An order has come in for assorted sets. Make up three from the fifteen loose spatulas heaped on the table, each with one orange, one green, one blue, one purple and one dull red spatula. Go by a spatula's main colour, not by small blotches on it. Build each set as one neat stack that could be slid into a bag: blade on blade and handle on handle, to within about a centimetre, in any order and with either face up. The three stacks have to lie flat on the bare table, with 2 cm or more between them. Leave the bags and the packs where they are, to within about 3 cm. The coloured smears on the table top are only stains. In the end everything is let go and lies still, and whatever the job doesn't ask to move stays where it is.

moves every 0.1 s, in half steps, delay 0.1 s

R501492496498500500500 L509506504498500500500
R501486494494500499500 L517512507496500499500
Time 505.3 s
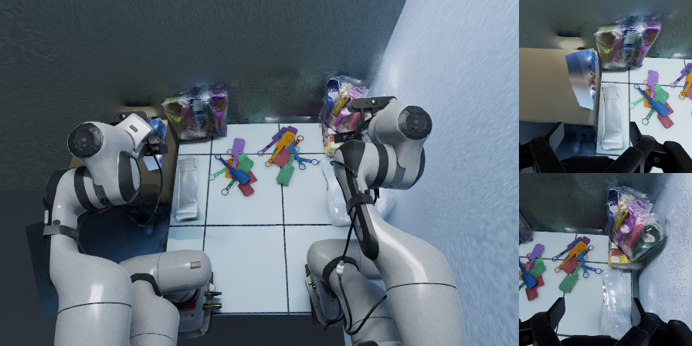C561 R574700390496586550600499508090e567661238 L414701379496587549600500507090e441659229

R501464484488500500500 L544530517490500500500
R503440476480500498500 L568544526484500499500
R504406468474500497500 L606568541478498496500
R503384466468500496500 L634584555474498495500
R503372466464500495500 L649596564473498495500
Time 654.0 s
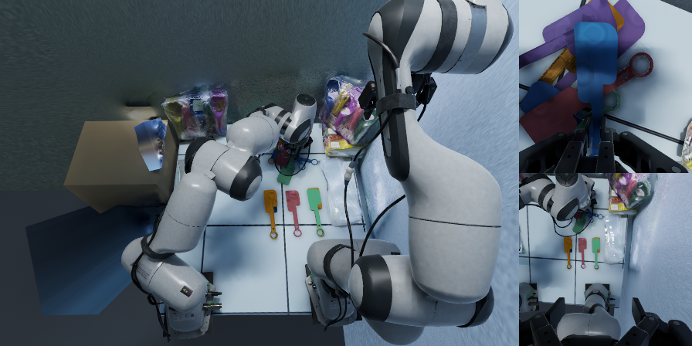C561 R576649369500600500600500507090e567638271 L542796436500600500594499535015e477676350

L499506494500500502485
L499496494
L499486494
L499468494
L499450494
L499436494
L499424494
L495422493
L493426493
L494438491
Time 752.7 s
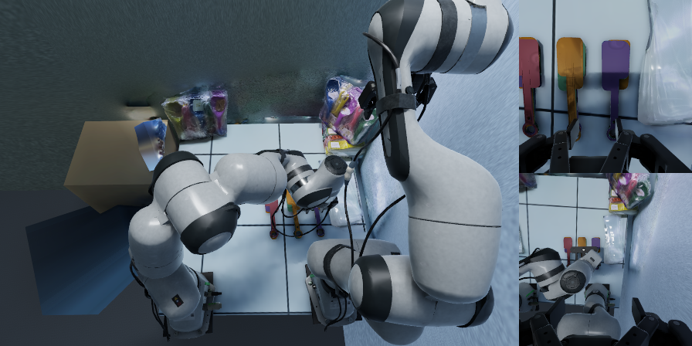C561 R576649369500600500600500507090e567638271 L550774358497600501600502509060e466641310

L410388462497504495522
L447434471497504495510
L476474479495504495500
L492504486493504495500
L500518490493504495500
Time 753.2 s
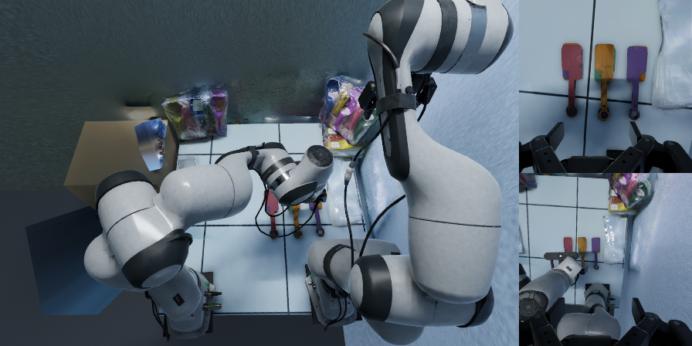C561 R576649369500600500600500507090e567638271 L536754354498600503599502510089e447633295

L503518493493504495500
L507514495493504495500
L508512500495504495500
L507508503499504496500
L507506503
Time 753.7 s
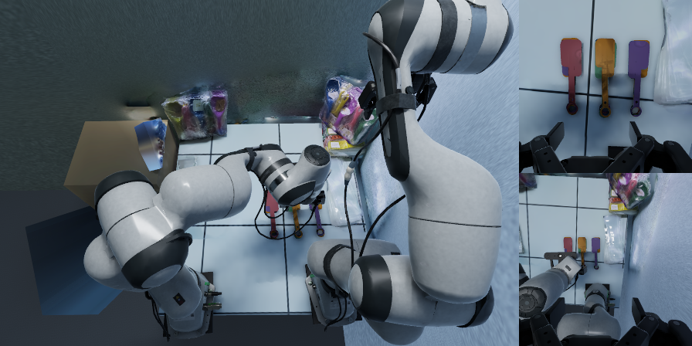C561 R576649369500600500600500507090e567638271 L536756353499600500600501509089e447633295

L506504501
hold
hold
hold
hold
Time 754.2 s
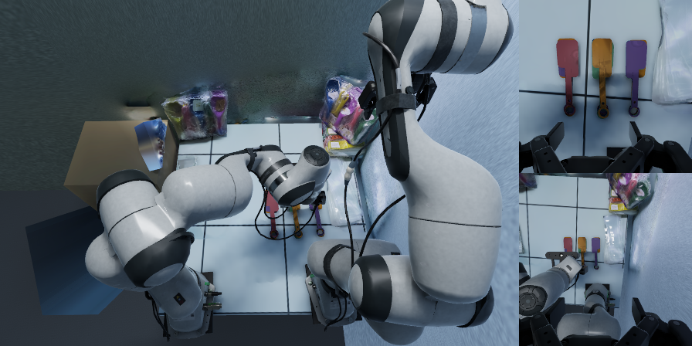C561 R576649369500600500600500507090e567638271 L537757353500600500600500508089e448633296

hold
hold
hold
hold
hold
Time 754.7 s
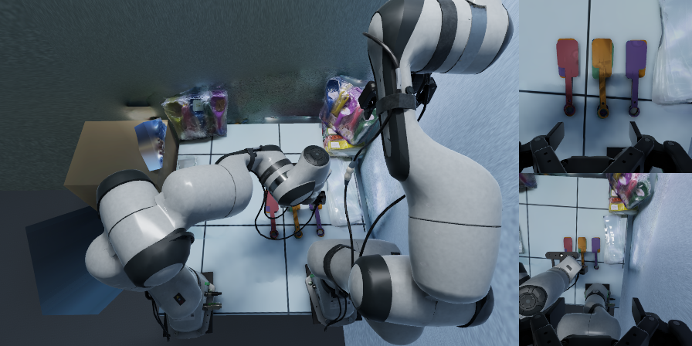C561 R576649369500600500600500507090e567638271 L537757353500600500600500508089e448633296

hold
hold
hold
hold
hold
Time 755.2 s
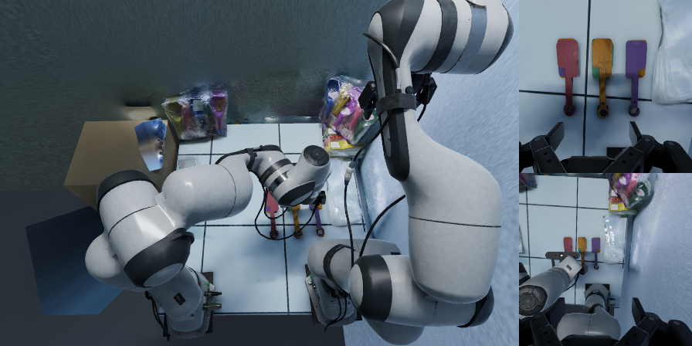C561 R576649369500600500600500507090e567638271 L537757353500600500600500508089e448633296

done
